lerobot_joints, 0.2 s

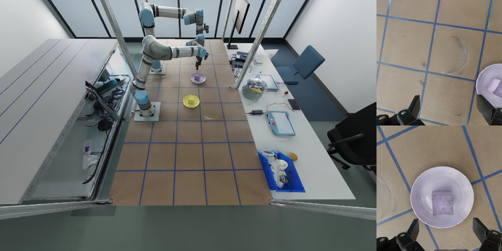R joints 123 -54 66 -103 -91 56, 539 154 167, 0 0 -100, -38 -93 0, 87. L joints -78 -92 -94 -76 96 1, 550 380 298, 8 12 -99, 19 -98 -10, 87. Camera 417 -1129 1009, 0 51 -86, 100 0 0
{"right_j1.pos": 123.2, "right_j2.pos": -53.8, "right_j3.pos": 66.4, "right_j4.pos": -103.2, "right_j5.pos": -90.5, "right_j6.pos": 56.4, "right_grip.pos": 99, "left_j1.pos": -77.8, "left_j2.pos": -92.4, "left_j3.pos": -94.5, "left_j4.pos": -76.0, "left_j5.pos": 95.7, "left_j6.pos": 0.9, "left_grip.pos": 100}

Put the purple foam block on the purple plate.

{"done": true}
